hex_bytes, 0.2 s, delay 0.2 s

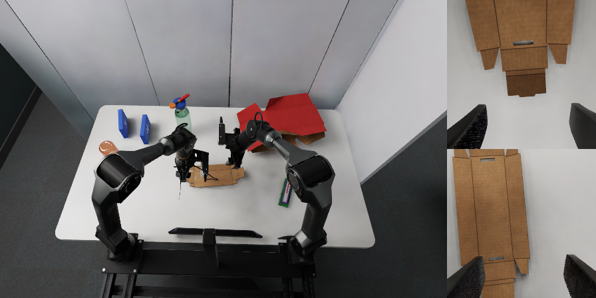R 22 861 489, -41 91 8, 2 -8 100, 65. L -157 897 442, -14 99 -1, 8 0 -100, 67. Camera 978, 0 86 51, 100 0 0

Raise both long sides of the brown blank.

8007E680C82B8067C0501800800800800800800477
